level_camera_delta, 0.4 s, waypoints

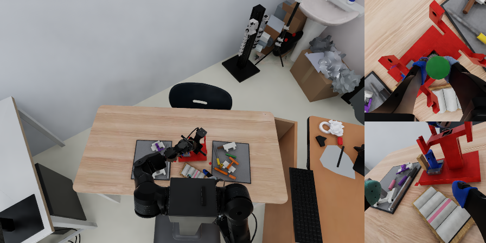R 61 1134 294, -44 11 89, 83 44 35, 94. L 63 1110 447, 34 87 36, 74 -1 -67, 17. Camera 1246, -2 88 47, 100 2 0

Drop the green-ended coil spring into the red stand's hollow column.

R500500500500500500501 L500508500501500501483
